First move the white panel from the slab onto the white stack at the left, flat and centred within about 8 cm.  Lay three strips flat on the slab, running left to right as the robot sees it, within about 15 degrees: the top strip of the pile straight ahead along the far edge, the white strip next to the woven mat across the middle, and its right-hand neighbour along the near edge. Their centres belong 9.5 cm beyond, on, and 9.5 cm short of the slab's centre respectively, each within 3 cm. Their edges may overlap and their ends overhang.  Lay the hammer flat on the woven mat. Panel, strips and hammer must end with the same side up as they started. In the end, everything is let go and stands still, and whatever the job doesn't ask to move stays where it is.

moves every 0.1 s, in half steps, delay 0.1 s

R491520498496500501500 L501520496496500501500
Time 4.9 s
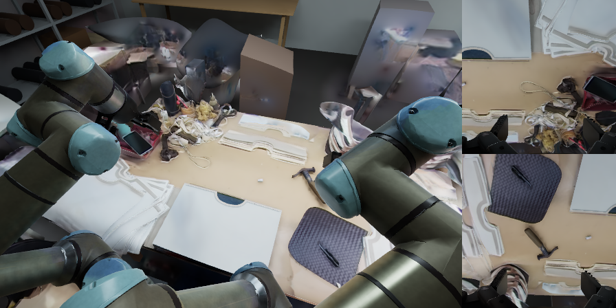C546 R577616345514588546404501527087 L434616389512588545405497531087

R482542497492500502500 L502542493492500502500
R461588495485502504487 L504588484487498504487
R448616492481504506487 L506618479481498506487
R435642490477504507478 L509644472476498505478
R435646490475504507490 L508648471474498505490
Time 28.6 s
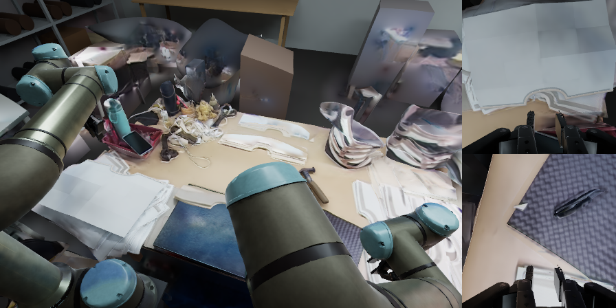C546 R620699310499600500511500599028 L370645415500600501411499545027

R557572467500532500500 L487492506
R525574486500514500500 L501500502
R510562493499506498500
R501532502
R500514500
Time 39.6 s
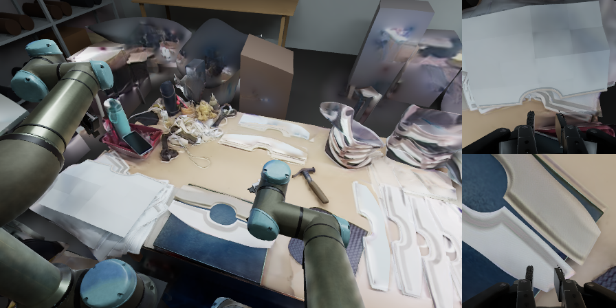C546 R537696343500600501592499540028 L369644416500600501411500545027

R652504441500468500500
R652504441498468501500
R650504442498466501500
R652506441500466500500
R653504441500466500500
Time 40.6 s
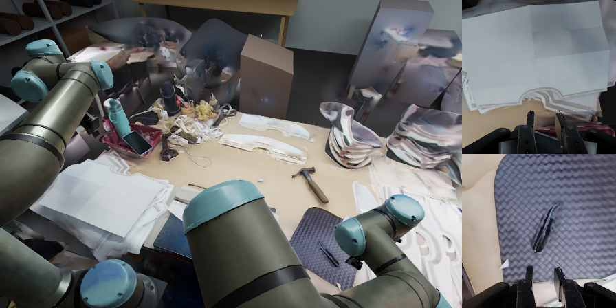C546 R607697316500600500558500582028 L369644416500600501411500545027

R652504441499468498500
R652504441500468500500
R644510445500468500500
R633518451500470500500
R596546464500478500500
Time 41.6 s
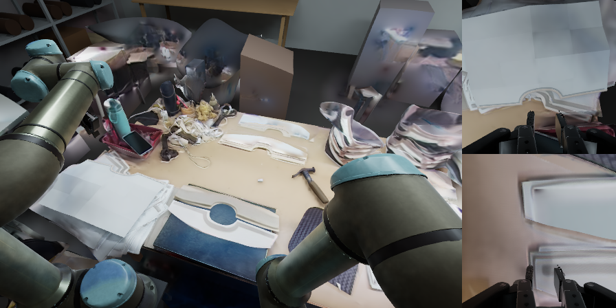C546 R650713301501600500529499596028 L369644416500600501411500545027

hold
hold
hold
hold
hold
hold
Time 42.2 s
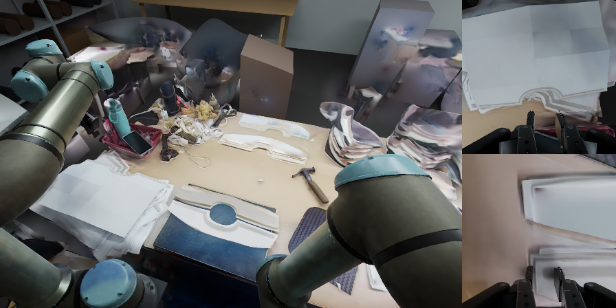C546 R650714301500600500529499596028 L369644416500600501411500545027

hold
hold
hold
hold
hold
hold
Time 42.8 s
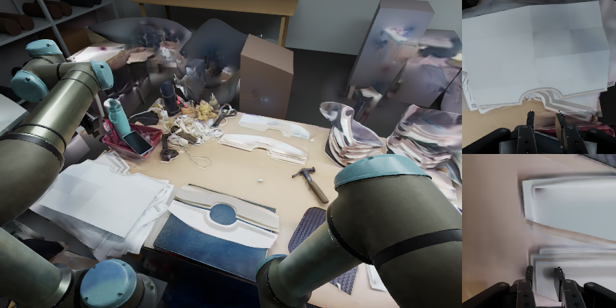C546 R650714300500600500529499596028 L369644416500600501411500545027

R501500498
R503500497
R503502495
R503502497499498502500
R503502495
R503502495
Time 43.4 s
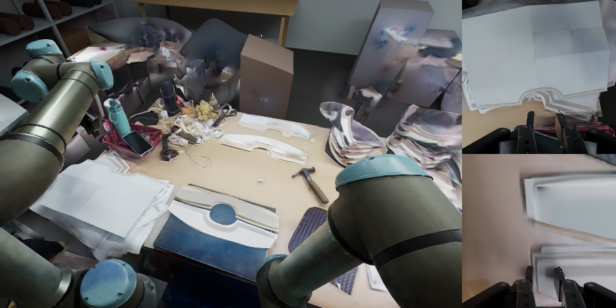C546 R650714300500600500529500596028 L369644416500600501411500545027

R503502497
R501504498
R502506499
R502506499
R500508500
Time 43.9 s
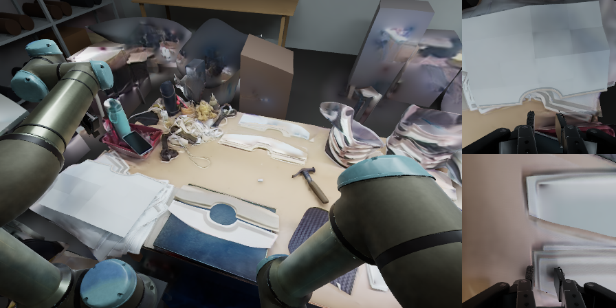C546 R651714299500600500529500596028 L369644416500600501411500545027

R500508500
R498510501
R498506501
R498506501
R500506500
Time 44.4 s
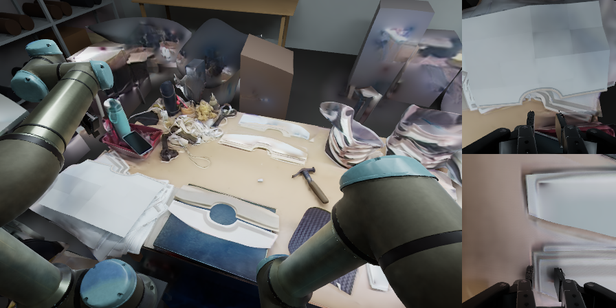C546 R651715299500600500529500596027 L369644416500600501411500545027

R500508500
R500506500
R500500500
hold
hold
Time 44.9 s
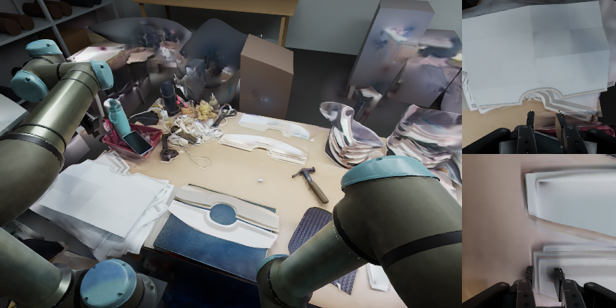C546 R651716299499600500529500596027 L369644416500600501411500545027

hold
R502498499500500500472
R502494499500500500472
R500496500500500500474
R500498500500500500491
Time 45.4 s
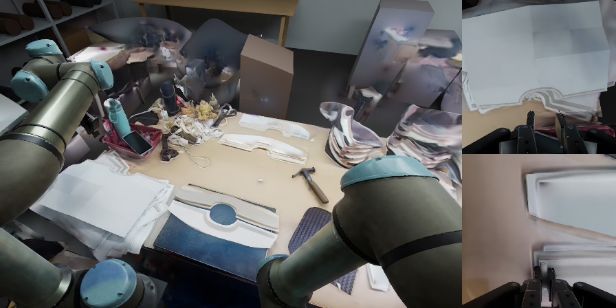C546 R651715299499600500529500596009 L369644416500600501411500545027

R500500500500500500491
R500500500500500500491
R497476497
R495452491501500498491
R490400480
R486370473
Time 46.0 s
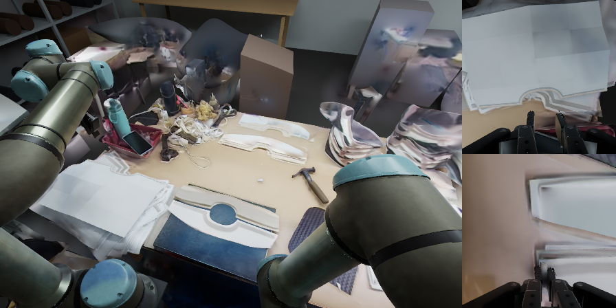C546 R650707297500600500529500596009 L369644416500600501411500545027

R482340468500502500491
R482336466
R480332466500504500491
R476334469
R473336472500506500491
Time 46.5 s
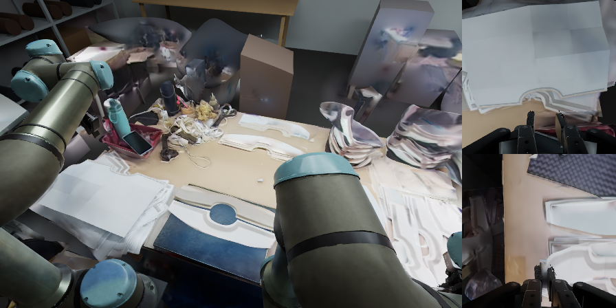C546 R645670290500600500530500595009 L369644416500600501411500545027

R471334473500508500491
R467336474500512500491
R466334475499514498491
R451344483499534498491
R440352488500554500491
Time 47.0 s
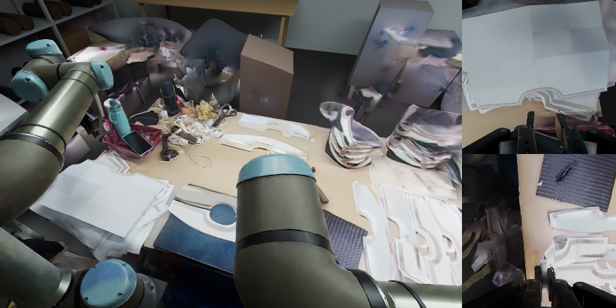C546 R637632284500600500541500591009 L369644416500600501411500545027

R418394505500578500491
R405430517500590500491
R385478534500598500491
R376500540500598500491
R365520550500596500491
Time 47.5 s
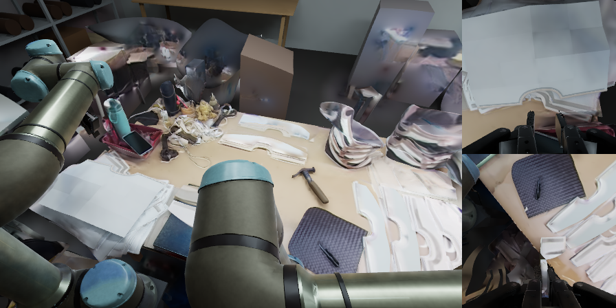C546 R614617289500600500590500543009 L369644416500600501411500545027

R359524554500594500491
R353538553502578499491
R349546554502564499491
R349558554500542500491
R351564554501530502491
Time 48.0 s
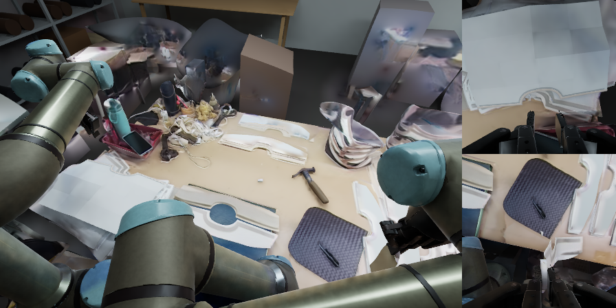C546 R580626301501600500599499484009 L369644416500600501411500545027

R353570553500516500491
R355570553500512500491
R353570553500506500491
R354570551500506500491
R353572553
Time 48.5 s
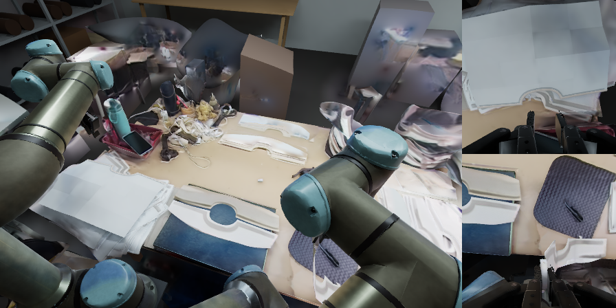C546 R547642313501600500597499475009 L369644416500600501411500545027

R355572553
R355572553499502502491
R353572551
R353572551
R353572551500502500491
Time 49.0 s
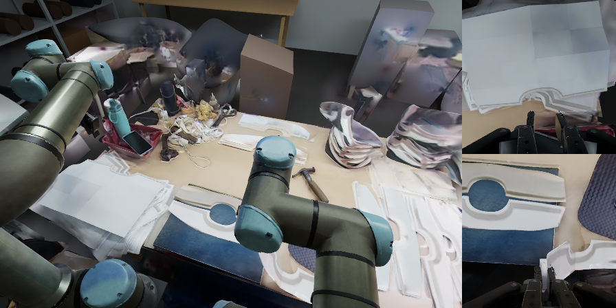C546 R513658326500600500596500474009 L369644416500600501411500545027

R353572551
R353574551
R354574551
R355570553
R358572550
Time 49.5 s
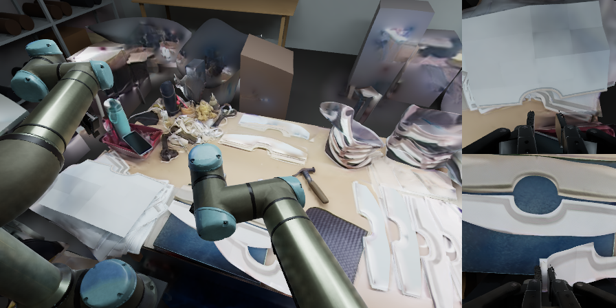C546 R479674338500600500596500473009 L369644416500600501411500545027

R360574549
R369578544
R373580543
R382584537
R387586535
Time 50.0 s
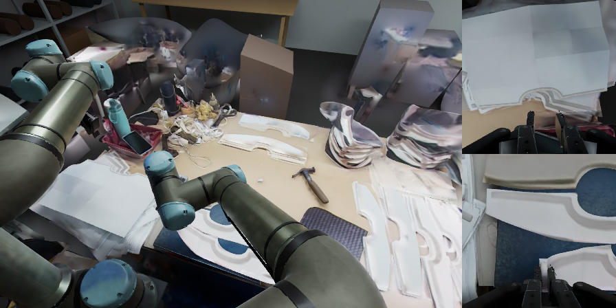C546 R452690347500600500596500473009 L369644416500600501411500545027

R398586530
R406584529
R433568520
R458554512
R483528505
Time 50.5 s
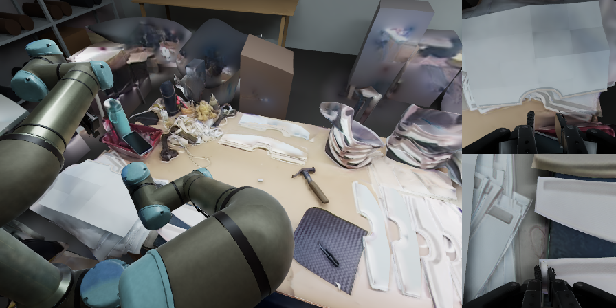C546 R430708354500600500596500473009 L369644416500600501411500545027

R492514502
hold
hold
hold
R500500500500500500516
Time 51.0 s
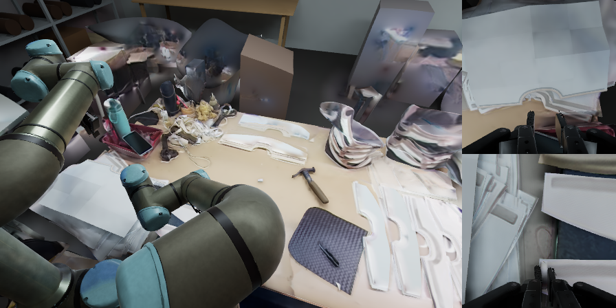C546 R430710354500600500596500473009 L369644416500600501411500545027

R501496502500500500516
R501474502500500500519
R500452500500500500508
R507426504
R516416506
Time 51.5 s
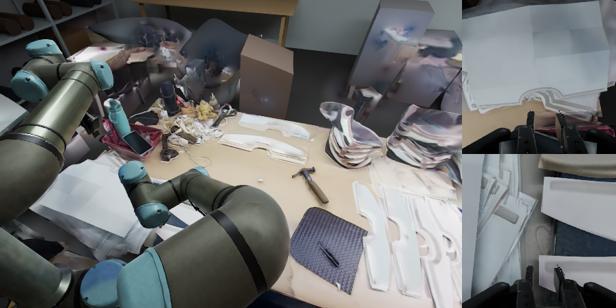C546 R430703354500600500596500473027 L369644416500600501411500545027

R558430521500494500500
R591452532500488500500
R631480543500484500506
R644492545500484500506
R656500550500484500509
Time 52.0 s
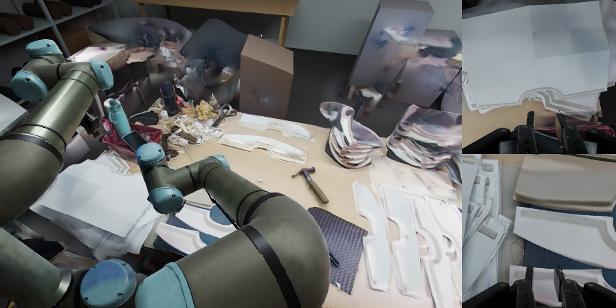C546 R451693361500600500598500481033 L369644416500600501411500545027

R656500550500482500500
R656498550500482500507
R656500548500482500500
R656500550500484500506
R656500550500484500500
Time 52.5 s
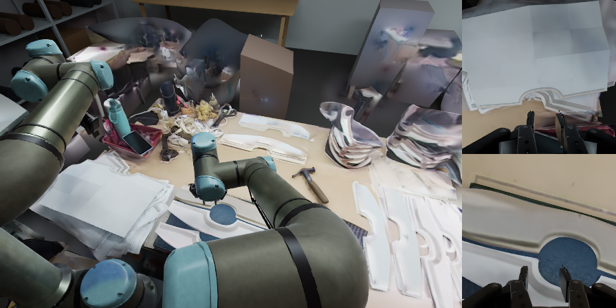C546 R487694373500600500600500495041 L369644416500600501411500545027

R656498550500484500506
R656500548500482500500
R656500548500482500507
R656500550500482500500
R656500550500482500506
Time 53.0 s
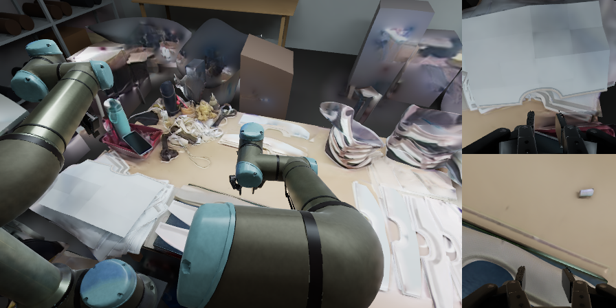C546 R523693385500600500600500509050 L369644416500600501411500545027

R656500550500482500500
R656502550500484500506
R656500550500484500500
R656502550500484500506
R656500548500482500500
